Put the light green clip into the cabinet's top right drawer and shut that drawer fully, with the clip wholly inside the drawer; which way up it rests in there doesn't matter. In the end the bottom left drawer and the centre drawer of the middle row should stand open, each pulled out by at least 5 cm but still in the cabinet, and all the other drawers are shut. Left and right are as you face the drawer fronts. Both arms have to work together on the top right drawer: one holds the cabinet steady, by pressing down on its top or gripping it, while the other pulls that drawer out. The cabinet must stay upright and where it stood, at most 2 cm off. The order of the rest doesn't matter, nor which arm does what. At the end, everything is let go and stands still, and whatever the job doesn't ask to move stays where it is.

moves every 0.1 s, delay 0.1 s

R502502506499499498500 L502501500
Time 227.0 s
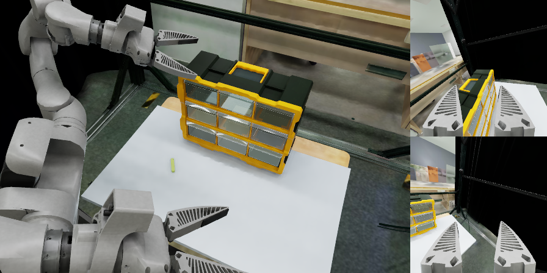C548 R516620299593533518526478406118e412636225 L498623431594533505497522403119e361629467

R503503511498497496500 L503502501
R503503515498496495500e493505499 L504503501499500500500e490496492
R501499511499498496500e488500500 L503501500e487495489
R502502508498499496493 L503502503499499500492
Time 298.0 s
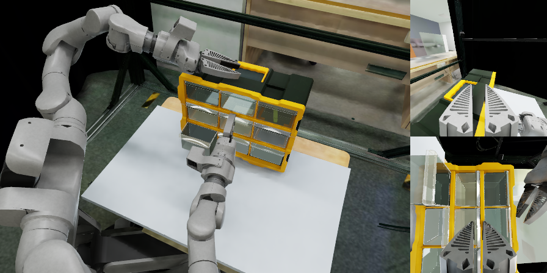C548 R524676427525500597499400500024e491668259 L527638436594533493493499400036e377635475

R499503500499500500475
R499503500499500500475
R499500500501500500489
R499500500501500500489
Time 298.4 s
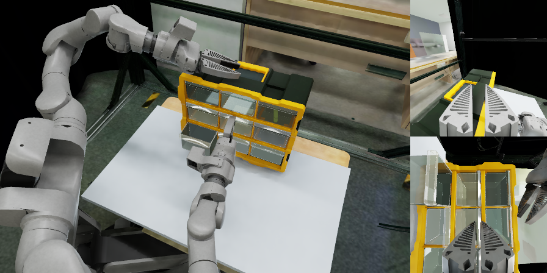C548 R525677427525501597500400501011e491668259 L527638436594533493493499400036e377635475

R499500500500500500489
hold
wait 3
R497500495
R495500490
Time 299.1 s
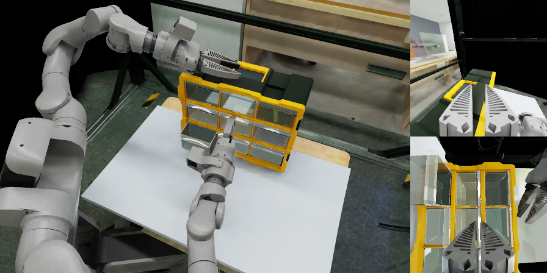C548 R524677426526500597500400500011e491668259 L527638436594533493493499400036e377635475

R494500487
R493500486
R493500486
R494500486
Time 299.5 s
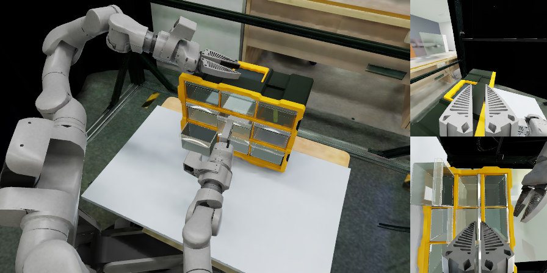C548 R522677422526500597500400500011e488668255 L527638436594533493493499400036e377635475

R494500487
R493500487
R493500486
R493500486
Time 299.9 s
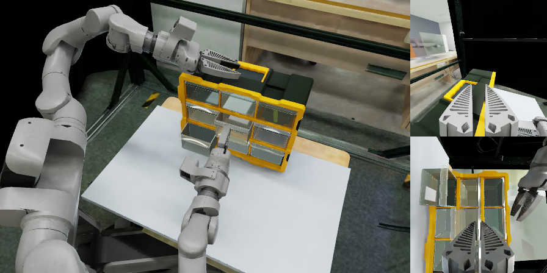C548 R520677416526500597500400500011e484667250 L527638436594533493493499400036e377635475

R493500487
R493500487
R496500492500499500516
R498500497500499500516
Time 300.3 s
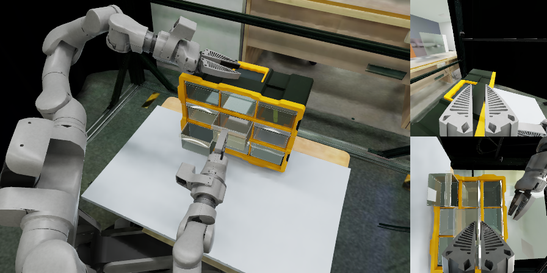C548 R518677412526500597500400500011e479667245 L527638436594533493493499400036e377635475

R499500500500499500514
R500500499
hold
hold
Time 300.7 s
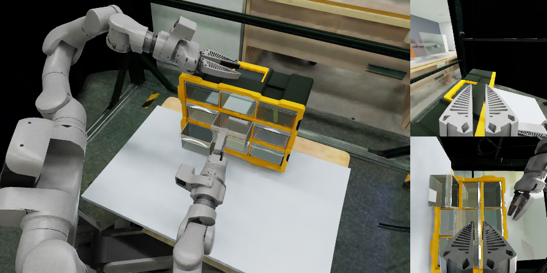C548 R517677411525500597500400500024e478667245 L527638436594533493493499400036e377635475

hold
R498500495
R497500491
R495499490
R495499491
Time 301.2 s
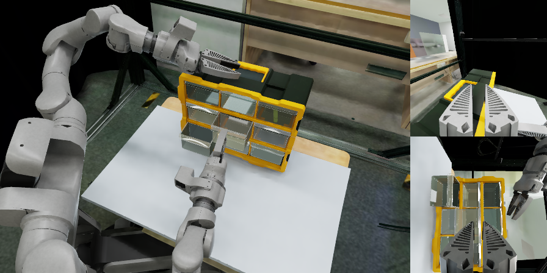C548 R517677409525500597500400500024e476667243 L527638436594533493493499400036e377635475

R495500492
R496500492
R496500493
R496500493
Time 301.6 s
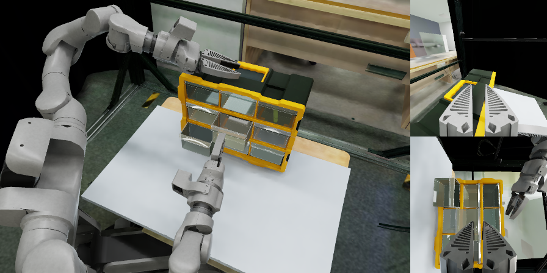C548 R515677406525500597500400500024e473667240 L527638436594533493493499400036e377635475

R496501494
R497501495
R497500496
R497500497
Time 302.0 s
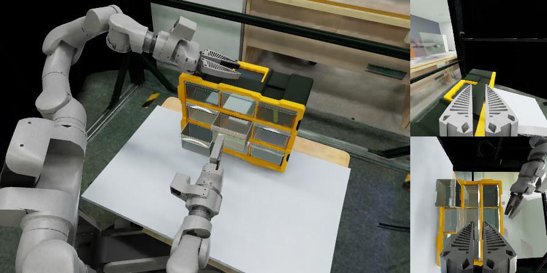C548 R514677403525500597500400500024e470667238 L527638436594533493493499400036e377635475

R497500497
R497501496
R497501496
R497501496
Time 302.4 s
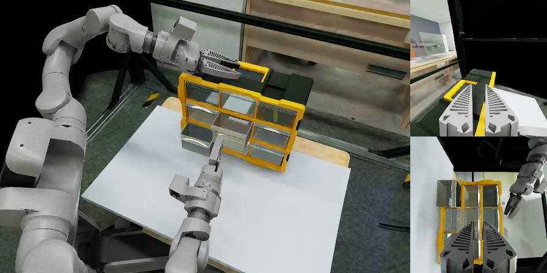C548 R514677402525500597500400500024e468666237 L527638436594533493493499400036e377635475

R497500496e496494497
R497500496e496494497
R498494497
R497498497
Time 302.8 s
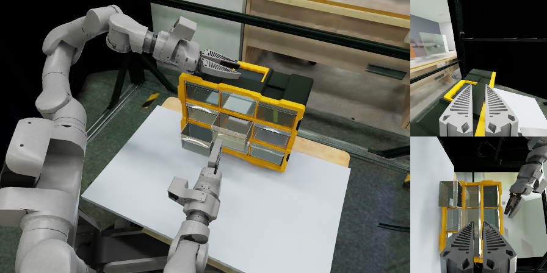C548 R513677400525501597500400501024e466665236 L527638436594533493493499400036e377635475

R497500496
R497500497
R498499499
R498500500
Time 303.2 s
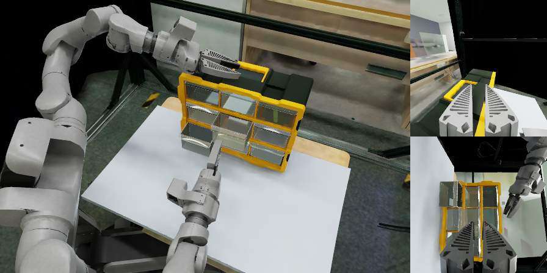C548 R512677399525500597500400500024e465665235 L527638436594533493493499400036e377635475

hold
hold
hold
hold
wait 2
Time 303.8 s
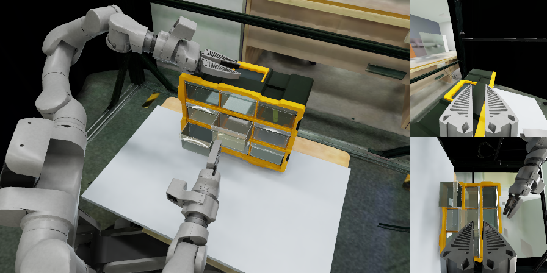C548 R512677399525500597500400500024e465665235 L527638436594533493493499400036e377635475

hold
hold
hold
hold
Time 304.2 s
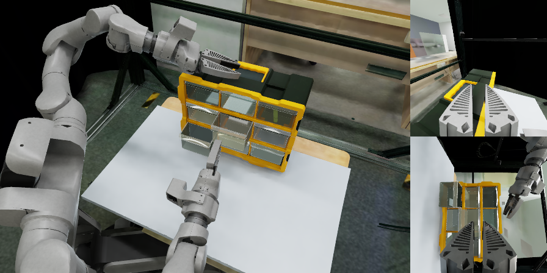C548 R512677399525500597500400500024e465665235 L527638436594533493493499400036e377635475

hold
hold
hold
hold
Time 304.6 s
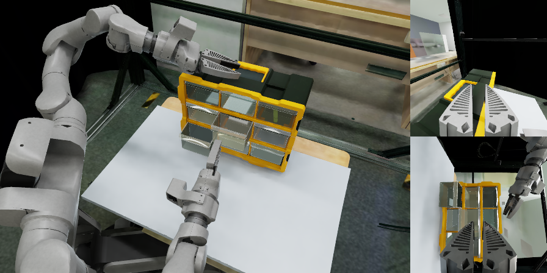C548 R512677399525500597500400500024e465665235 L527638436594533493493499400036e377635475

hold
hold
hold
hold
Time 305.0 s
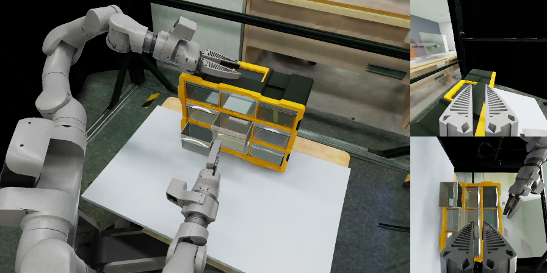C548 R512677399525500597500400500024e465665235 L527638436594533493493499400036e377635475

done
